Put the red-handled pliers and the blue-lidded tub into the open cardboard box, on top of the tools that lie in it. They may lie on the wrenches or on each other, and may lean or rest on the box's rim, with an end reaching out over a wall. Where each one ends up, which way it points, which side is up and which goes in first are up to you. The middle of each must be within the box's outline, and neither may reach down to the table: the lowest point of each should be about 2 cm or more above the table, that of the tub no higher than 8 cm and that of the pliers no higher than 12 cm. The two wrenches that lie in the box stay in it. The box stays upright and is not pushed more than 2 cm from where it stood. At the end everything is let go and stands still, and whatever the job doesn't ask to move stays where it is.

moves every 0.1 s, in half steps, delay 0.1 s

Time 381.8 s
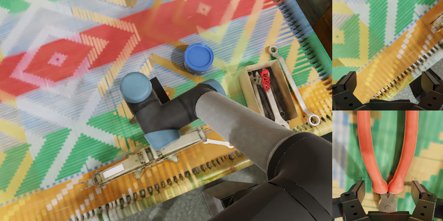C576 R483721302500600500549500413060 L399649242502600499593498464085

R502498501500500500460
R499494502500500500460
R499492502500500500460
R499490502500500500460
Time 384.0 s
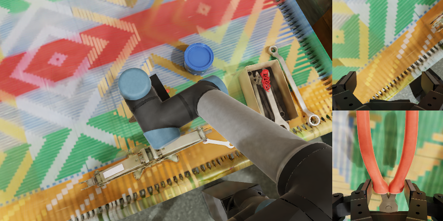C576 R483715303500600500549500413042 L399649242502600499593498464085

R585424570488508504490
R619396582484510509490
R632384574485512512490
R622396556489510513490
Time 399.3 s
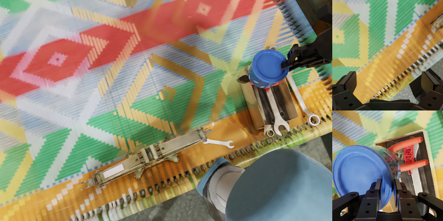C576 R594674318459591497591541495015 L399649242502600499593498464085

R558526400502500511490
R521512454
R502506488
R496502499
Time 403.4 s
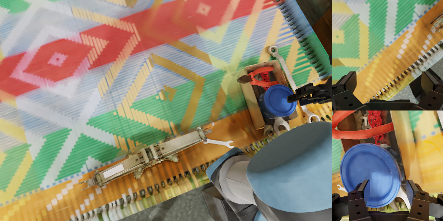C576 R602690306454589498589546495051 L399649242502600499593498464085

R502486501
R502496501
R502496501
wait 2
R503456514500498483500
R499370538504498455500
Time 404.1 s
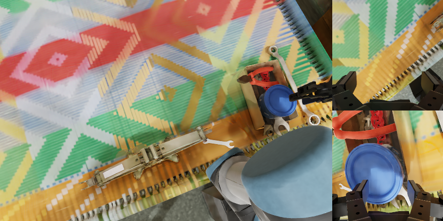C576 R602688306456590498590544496051 L399649242502600499593498464085

R492330546508500443500
R490386528507502464500
R495464507502502490500
hold
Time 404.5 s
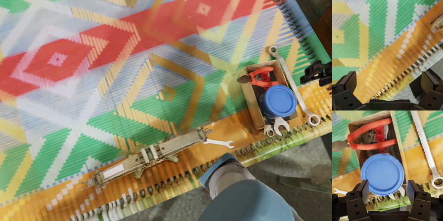C576 R601666312479598501598521497051 L399649242502600499593498464085

hold
hold
hold
hold
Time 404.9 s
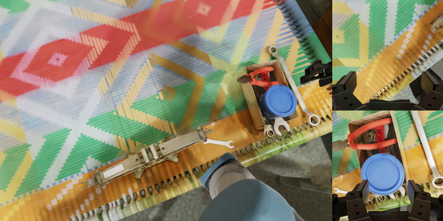C576 R601666312479598501598521496051 L399649242502600499593498464085

hold
hold
hold
hold
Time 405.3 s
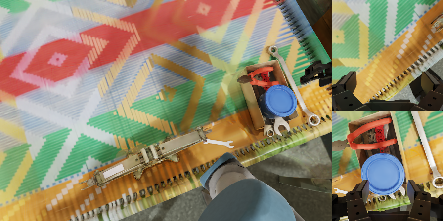C576 R601666312479598501598521496051 L399649242502600499593498464085

hold
hold
hold
hold
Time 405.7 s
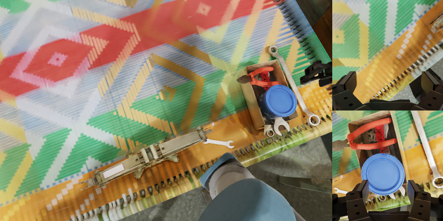C576 R601666312479598501598521496051 L399649242502600499593498464085

hold
hold
hold
hold
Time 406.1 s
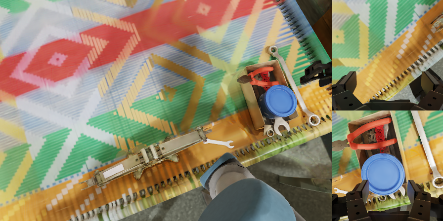C576 R601666312479598501598521496051 L399649242502600499593498464085

done
